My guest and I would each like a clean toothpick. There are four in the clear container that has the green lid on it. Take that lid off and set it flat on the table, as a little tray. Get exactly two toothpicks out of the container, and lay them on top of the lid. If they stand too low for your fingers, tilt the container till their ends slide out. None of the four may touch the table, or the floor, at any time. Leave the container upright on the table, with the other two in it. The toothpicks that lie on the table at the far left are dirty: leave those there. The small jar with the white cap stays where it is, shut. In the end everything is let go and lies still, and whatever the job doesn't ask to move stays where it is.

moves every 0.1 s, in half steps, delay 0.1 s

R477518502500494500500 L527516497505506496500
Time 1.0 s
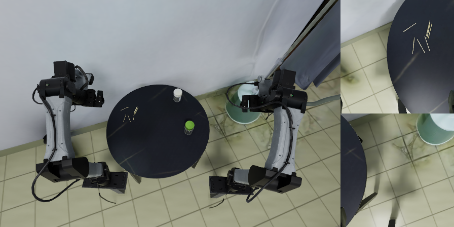C560 R593666354499586550600501501098 L420671360505590544600497494098

R456534501497488499500 L551532495513514494500
R440542498497484499500 L573536490518518490500
R437538495501484497493 L579528483521518486500
R439536494501486497493 L583528484522518484500
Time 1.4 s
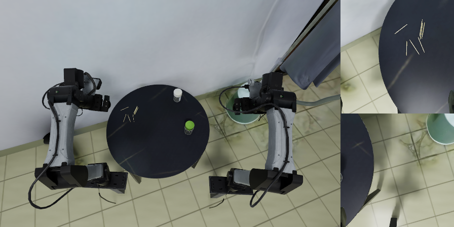C560 R585673355494588547600502510097 L427678360510587548599497486098

R440536493501486497500 L581532484519518483500
R442538497501488497500 L583536484517518483494
R443540494501488497500 L581536484517518483494
R443538494501488497500 L579536483516518484500
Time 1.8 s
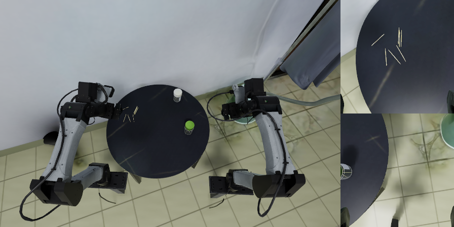C560 R572683354488588545597501522092 L442685359522579557596494471093

R444538496502488499493 L577536484516516484500
R442538497502488499493 L577536484516516484500
R444540496499488498500 L573536485516516484500
R442540497499486498500 L571538486516514486500
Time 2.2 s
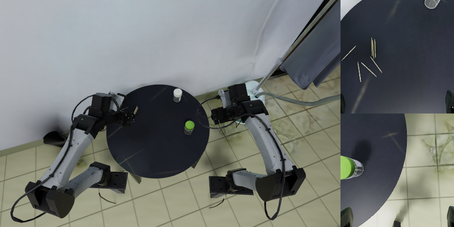C560 R561691354484589543594501533086 L456693357536570561590490458093

R443542501499486498500 L569538486517514488500
R443548501497486497500 L567540485515514488500
R442552499497486497493 L566540488515512488494
R441550500497486497493 L566538488515512488494
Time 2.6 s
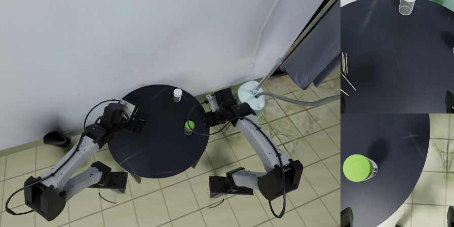C560 R550698354479589541590501543082 L470700355549561563584489447090

R441550500497486497500 L564540488516512490500
R441550501497486497500 L564544490514512491500
R441552501497486497500 L564550488513514494500
R441550501497486497500 L564550488513514494500
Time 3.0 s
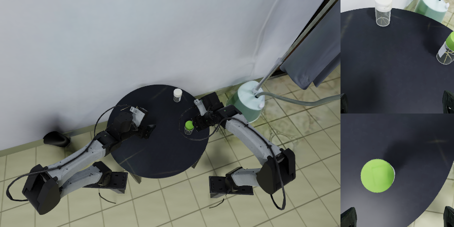C560 R541706354476589538586501551079 L481706353558551564578489438087

R463534498497492497500 L564550488514514493500
R484518497 L566552488514514493500
R498504501 L563554486513516495500
L563554486514516497494
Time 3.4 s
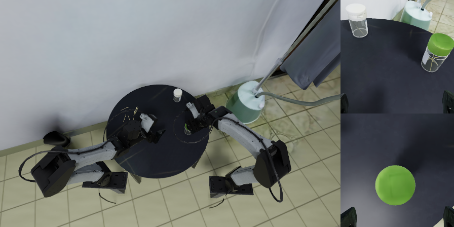C560 R535711353475590535583502556079 L493713352568539562570490429087

L565552486516516497494
L561552487515516499500
L539542491510512503500
L533532493510510503500
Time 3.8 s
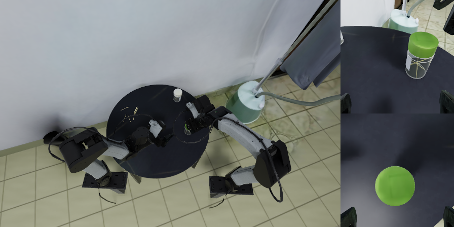C560 R535711353475590535583501555079 L504721350575532558563493422082

L536516494512510498500
L540518492510510499500
L537512496509510497500
L536500500511508494500
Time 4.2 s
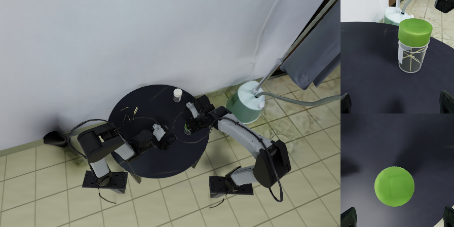C560 R535711354476590535584501555079 L508727348578530555559496419082

L537494502511508494500
L534492501511508494500
L534490501511508494500
L534492501509506495500
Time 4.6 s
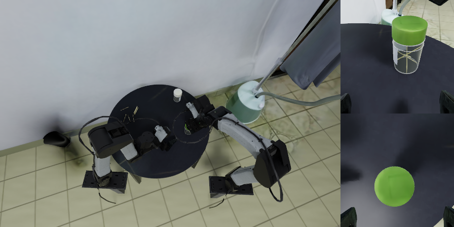C560 R535711354476590535584501555079 L511729348579528554557498418082

L534492501508506493500
L529488503508506493500
L522488503507504495500
L520484504505504496500
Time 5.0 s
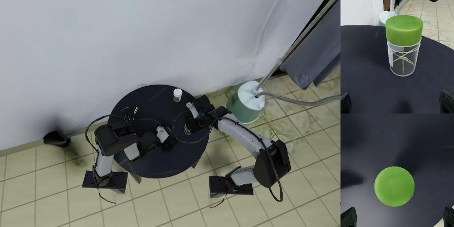C560 R535711354476590535584501555079 L513730348580526554556499417082

L520482504505504496500
L520482504504504494500
L518484502505504496500
L515488499503504497500
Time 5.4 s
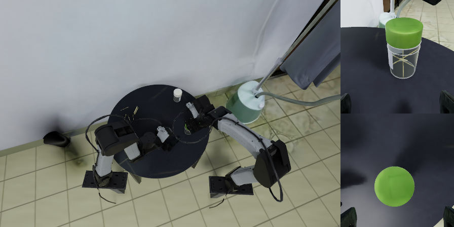C560 R535711354476590535584501555079 L514730348581525554556499417082

L509492497
L506496498
L504498499
hold
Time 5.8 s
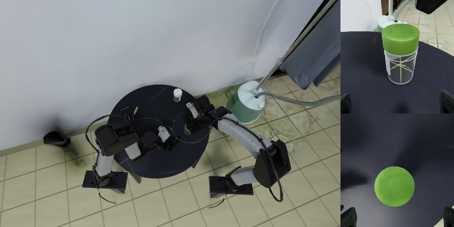C560 R535711354476590535584501555079 L515729348582524553554500416082

hold
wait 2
R491520505500500500495
R485536512500500500495
R486546509
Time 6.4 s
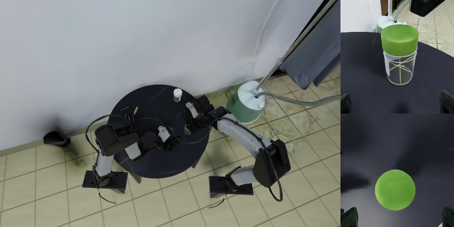C560 R534712355475590536583501555076 L515728348582523553554500416082

R491538505
R494528506
R496522508
R498520507
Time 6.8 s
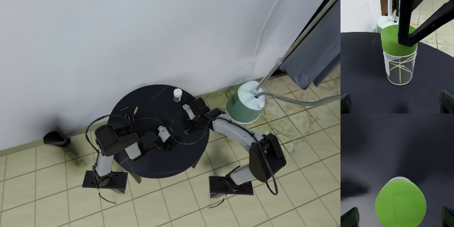C560 R531719356475590535583501556075 L515728348582523553554500416082

R500518506
R499510504
R499510504
R500512506
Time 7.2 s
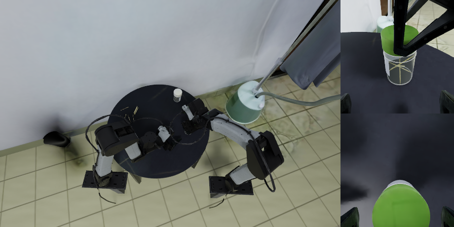C560 R531722357475590535583501556075 L515728348582523553554500416082

R501512504
R503510501
R501506504
R501504504
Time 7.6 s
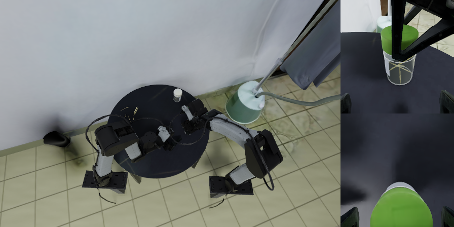C560 R530723357475590535583501556075 L515728348582523553554500416082

hold
R503500501500502500495
R503500501500502500495
R503500501500502500492
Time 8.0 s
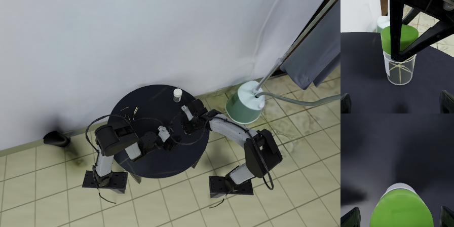C560 R530724357475590535583501556071 L515728348582523553554500416082

R503500501500502500492
R503500501500502500492
R501500502500500500492
R501500502500500500492
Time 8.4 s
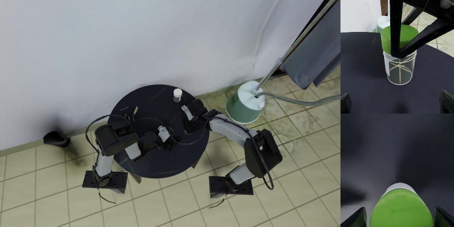C560 R530724357475590535583501555059 L515728348582523553554500416082

R501500502500500500492
R501500502500500500492
R501500502500500500492
R500500500502500499492
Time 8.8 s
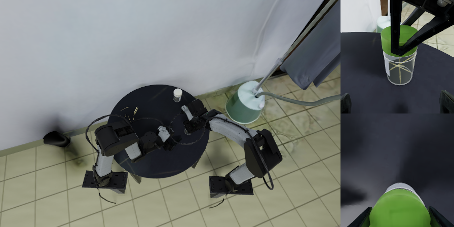C560 R530724357475590535583501555048 L515728348582523553554500416082

R500500500502500499492
R502500499500500500495
R502500499500500500506
hold
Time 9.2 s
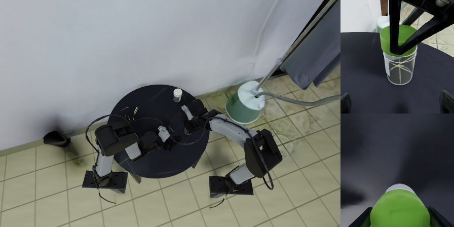C560 R530724358475590536583501555048 L515728348582523553554500416082

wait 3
R499490498
R499482498
R500464500 L513502506501500497500
R499448504 L525506512502500495500
R495448510 L523506511
R491446522510504511500 L520506510503500497500
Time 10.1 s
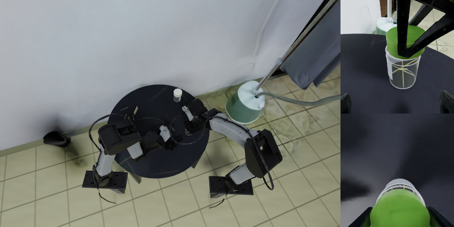C560 R532723355478592531584501555048 L519730350582522552554500416082

R490444527510506518500 L520502510504500494500
R490444527511508519500 L523502511504500494500
R488446525510508518500 L515504507
R484450527509508520500 L511502507
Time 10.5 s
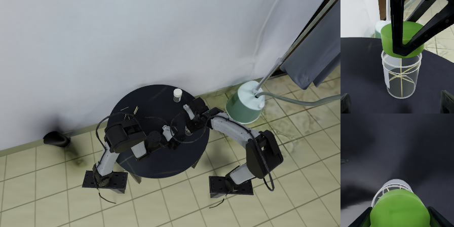C560 R533721357478592533585502553048 L522730351583520552553500415082

R485454531510508524500 L513500506503500497500
R488456532509510526500 L513502508
R490462527507510525500 L515504505501500497500
R490466520504510524500 L515502507503500497500
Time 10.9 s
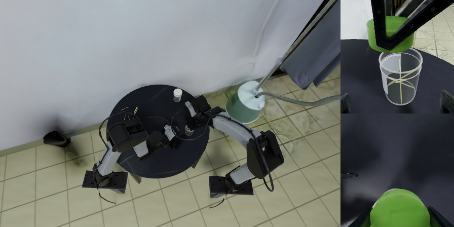C560 R533719360473589536587506549048 L524731352583518552553500415082

R490470514505508520500 L510500505
R491474505503504516500 L503500503
R492476501502502512500
R494478500503500509500
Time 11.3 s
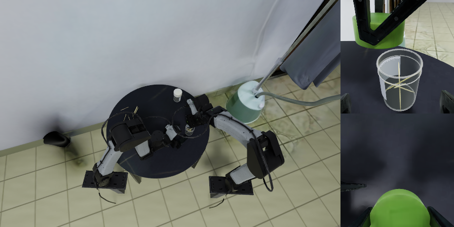C560 R532718362469587538588511545048 L526731353584517552553500415082

R494478502503500509500
R494478502503500509500
R494482502503500508500
R496488501
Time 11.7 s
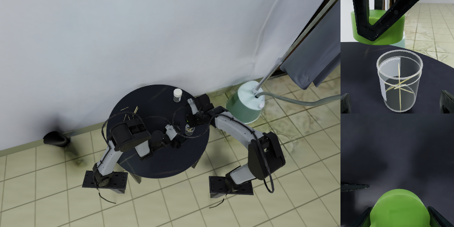C560 R532717362467586539588513545048 L526731353584517552553500415082

R498494501
R499496503
R499496503
R501496502
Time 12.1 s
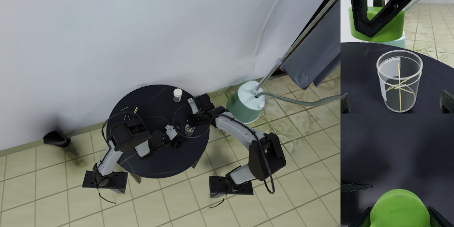C560 R532716362466585539588514545048 L526731353584516552553500415082

R501496502
R499496503
R499498503
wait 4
R518496490503500501500 L524502509506500492500
R533494478503498503500 L545502518509500484500
R532498476 L539508516506500487500
R532508470500494500500 L528506514
R530518464497492499500 L522498516
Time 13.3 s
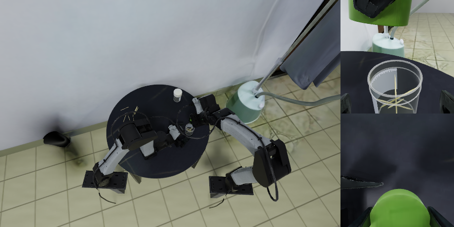C560 R536712361464583543588515544048 L531732355585509552552500415082

R534518463497492499500 L525496517
R522514471497492499500 L517504511
R519516474497492497500 L508508506
R518520473495492498500 L504508505
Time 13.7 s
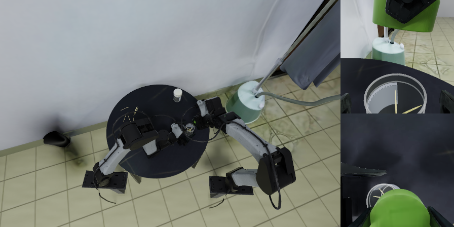C560 R540712358463582544588515545048 L535731357585506552552500415082

R520522472495492498500 L504506505
R518520473495494498500 L506506504
R516520473495494498500 L506506504
R516520473495494498500 L504506505
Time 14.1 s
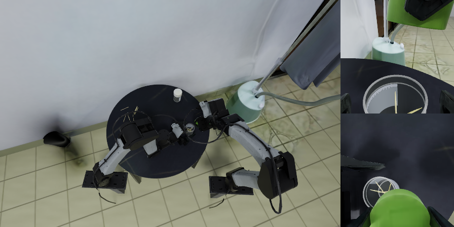C560 R543712356462581544587515546048 L535731357585506552552500415082

R516520473495494498500 L503508503
R511520477493494498500 L503508503
R506520481493494498500 L503508503
R502522482492494496500 L501506504497498503495
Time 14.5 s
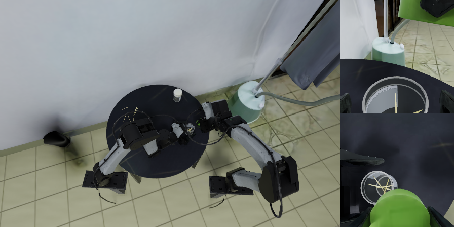C560 R544711355462581545587515547048 L536731357585506552552500415082

R502522482492494496500 L501504502498498501495
R503522484492496496500 L500500500500500500491
R503520484493496498500 L500498500500500500491
R502518487495496498500 L500500500500500500491
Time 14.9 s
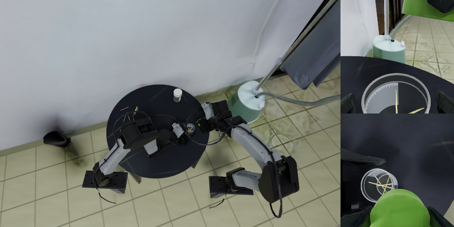C560 R545712354461581543587516548048 L536732358585508552553500415072

R501512491 L500498500500500500491
R501506496 L500498500500500500491
R499504498 L500498500500500500491
L500498500500500500491
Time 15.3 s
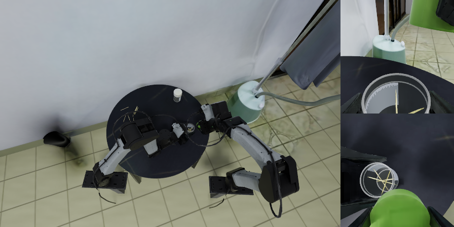C560 R545714353461582542586516549048 L536732358585508552553500415058

L500498500500500500491
L500498500500500500491
L500500500500500500491
L500498500499500498491
